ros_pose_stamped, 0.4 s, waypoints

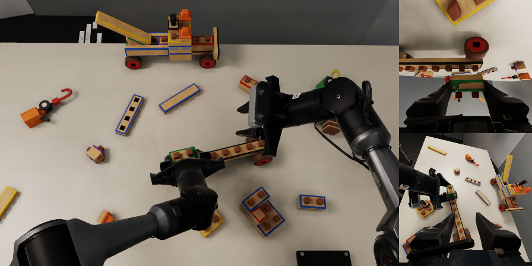R 344 -95 224, 20 65 -73, 98 -10 18, 44. L 307 35 105, 71 16 -68, -23 97 -2, 63. Camera 9 5 865, 43 -1 -90, 0 -100 1
right_pose: {position: {x: 0.3439, y: -0.0950, z: 0.2236}, orientation: {x: -0.667, y: -0.649, z: -0.321, w: 0.177}}
right_gripper: {position: 0.0445}
left_pose: {position: {x: 0.3068, y: 0.0347, z: 0.1045}, orientation: {x: -0.111, y: 0.911, z: 0.040, w: 0.396}}
left_gripper: {position: 0.0631}

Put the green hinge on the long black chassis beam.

right_pose: {position: {x: 0.3442, y: -0.0949, z: 0.2238}, orientation: {x: -0.668, y: -0.648, z: -0.321, w: 0.176}}
right_gripper: {position: 0.0457}
left_pose: {position: {x: 0.3058, y: 0.0379, z: 0.0948}, orientation: {x: -0.112, y: 0.911, z: 0.048, w: 0.393}}
left_gripper: {position: 0.0503}
